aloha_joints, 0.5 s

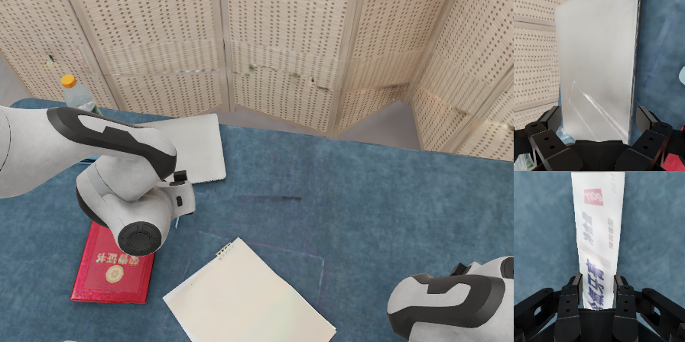R joints -19 -3 -8 -175 0 167 -39, 242 -373 31, -6 4 -100, -56 -83 0, 34. L joints 44 20 -44 -147 143 142 -104, 509 252 63, 71 24 -66, -63 -19 -75, 85. Camera 70 -45 903, 50 7 -87, 13 -99 0
[0.776, 0.354, -0.776, -2.560, 2.501, 2.480, -1.809, 1.00, -0.337, -0.049, -0.145, -3.049, -0.001, 2.922, -0.674, 0.40]

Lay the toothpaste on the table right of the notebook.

[0.768, 0.399, -0.769, -2.535, 2.527, 2.484, -1.800, 1.00, -0.321, 0.005, -0.149, -2.994, 0.037, 2.921, -0.717, 0.00]
